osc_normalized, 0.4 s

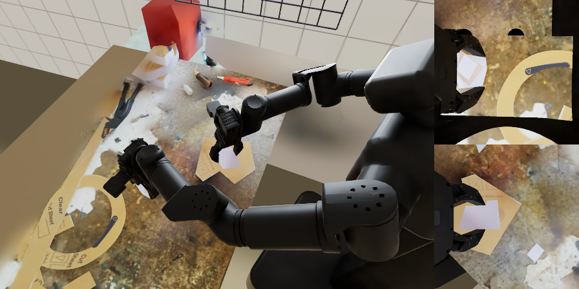R 447 44 9, 5 -3 -100, -47 -88 1, 73. L 599 342 -5, 1 -1 -100, 100 1 1, 93. Camera 106 524 942, 36 -44 -82, -78 -63 0

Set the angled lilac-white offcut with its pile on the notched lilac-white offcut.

[-0.009, 0.007, 0.013, 0.015, 0.014, -0.003, -0.60, -0.105, -0.253, 0.160, 0.014, 0.023, -0.282, -0.44]
